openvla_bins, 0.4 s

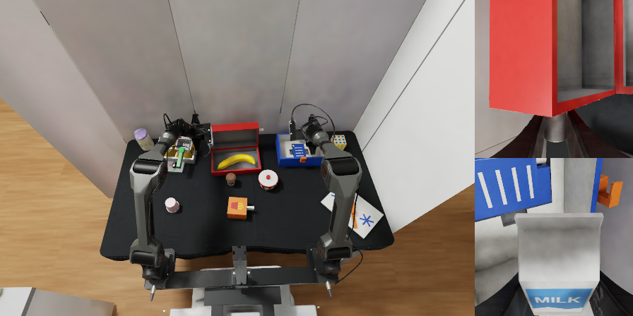R 342 -90 1153, 31 9 95, -2 -99 10, 42. L -153 -111 1180, 36 2 93, 8 99 -6, 16. Camera 1042, -3 -55 -83

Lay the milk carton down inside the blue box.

131 112 130 111 155 132 0 128 128 128 128 128 128 0
